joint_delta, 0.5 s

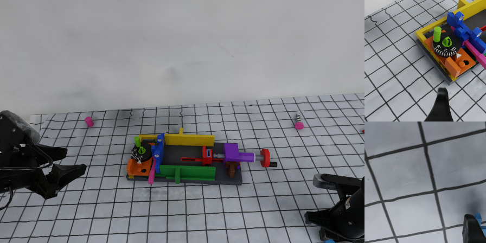R joints 10 83 -27 0 37 20, 185 -272 27, 1 0 -100, -20 -98 0, 18. L joints 35 66 -39 -59 62 99, 276 274 207, 60 -49 -63, -63 -78 1, 59. Camera 24 39 577, 69 2 -72, -1 -100 -4

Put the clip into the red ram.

R500476479500551502482 L500500500500500500501
